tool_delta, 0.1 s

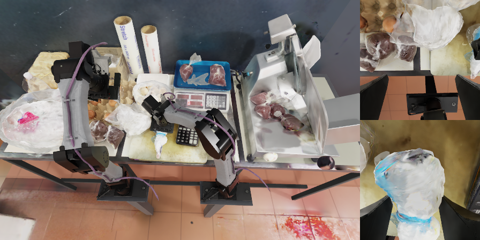R -107 826 463, -9 92 38, 99 14 -9, 59. L -300 579 474, 3 87 49, 100 0 -6, 87. Camera 892, -2 84 54, 100 2 0

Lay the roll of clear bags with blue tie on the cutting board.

R490511516494499499528 L500500500500500500500
